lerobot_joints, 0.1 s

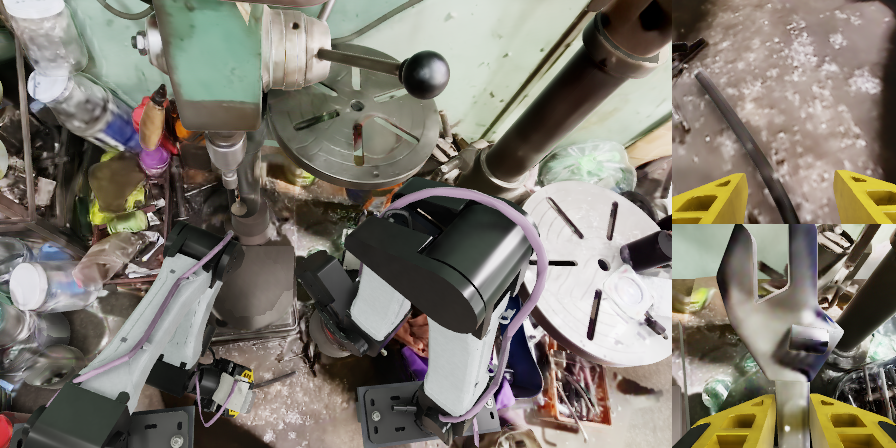R joints 40 118 15 42 54 37, 264 -173 341, 74 -43 -52, -34 -90 27, 17. L joints -25 197 53 60 47 87, 64 55 52, -25 -70 -67, -92 39 -7, 44. Camera 21 39 1013, 41 -21 -89, -10 -98 19
{"right_j1.pos": 40.0, "right_j2.pos": 117.6, "right_j3.pos": 15.3, "right_j4.pos": 41.7, "right_j5.pos": 53.8, "right_j6.pos": 36.6, "right_grip.pos": 18, "left_j1.pos": -24.7, "left_j2.pos": 197.5, "left_j3.pos": 53.3, "left_j4.pos": 60.1, "left_j5.pos": 47.2, "left_j6.pos": 87.1, "left_grip.pos": 47}

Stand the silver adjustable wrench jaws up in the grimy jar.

{"right_j1.pos": 43.2, "right_j2.pos": 124.9, "right_j3.pos": 17.3, "right_j4.pos": 46.9, "right_j5.pos": 62.3, "right_j6.pos": 40.2, "right_grip.pos": 0, "left_j1.pos": -20.6, "left_j2.pos": 195.9, "left_j3.pos": 53.1, "left_j4.pos": 51.2, "left_j5.pos": 47.2, "left_j6.pos": 96.0, "left_grip.pos": 47}
